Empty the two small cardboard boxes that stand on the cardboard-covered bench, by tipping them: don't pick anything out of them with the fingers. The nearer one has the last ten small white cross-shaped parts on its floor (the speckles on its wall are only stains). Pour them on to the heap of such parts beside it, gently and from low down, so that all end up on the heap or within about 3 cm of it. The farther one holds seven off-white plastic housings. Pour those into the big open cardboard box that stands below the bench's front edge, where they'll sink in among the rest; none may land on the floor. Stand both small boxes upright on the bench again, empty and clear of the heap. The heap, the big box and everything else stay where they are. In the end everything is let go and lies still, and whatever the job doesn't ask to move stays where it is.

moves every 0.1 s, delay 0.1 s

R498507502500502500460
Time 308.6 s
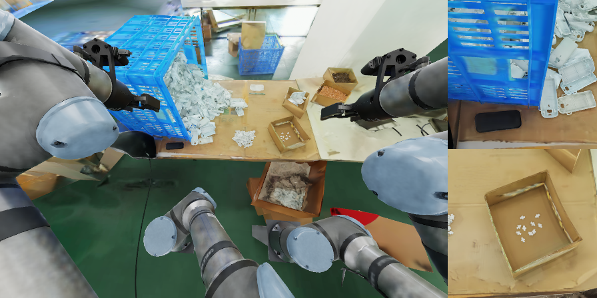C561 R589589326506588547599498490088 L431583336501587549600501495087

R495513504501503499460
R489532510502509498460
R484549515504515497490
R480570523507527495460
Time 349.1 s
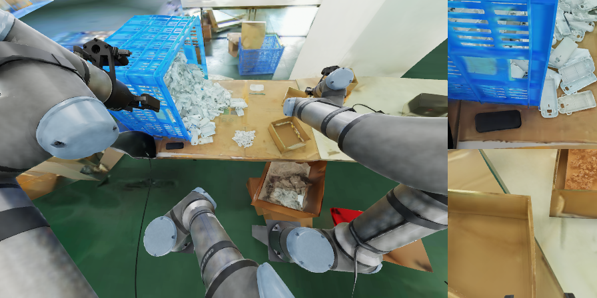C561 R630641413531575558589500453035 L431583336501587549600501495087

R500498500
R500498500
hold
hold
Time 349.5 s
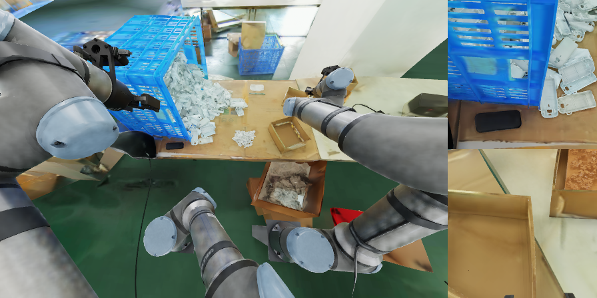C561 R630640413531575558589500453035 L431583336501587549600501495087

hold
hold
hold
hold
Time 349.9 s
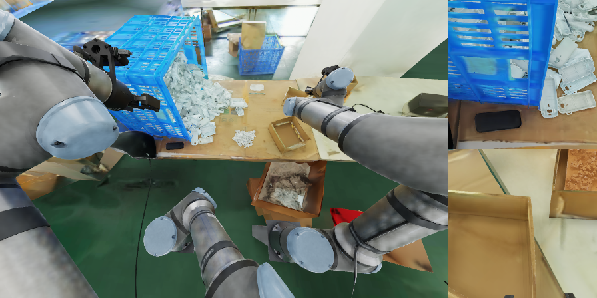C561 R630640413531575558588500453035 L431583336501587549600501495087

done
